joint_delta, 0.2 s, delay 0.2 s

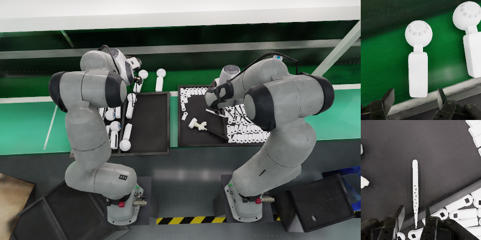R joints 19 8 -9 -147 1 154 -49, 437 -224 63, -1 -1 -100, 85 -52 0, 36. L joints -9 25 7 -122 -21 161 34, 647 294 83, 28 -8 -96, -30 -95 -1, 70. Camera -168 2 1109, 47 1 -89, -2 -100 -2

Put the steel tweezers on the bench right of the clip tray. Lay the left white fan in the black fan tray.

R495519508511521510478501 L520515479516481508524499
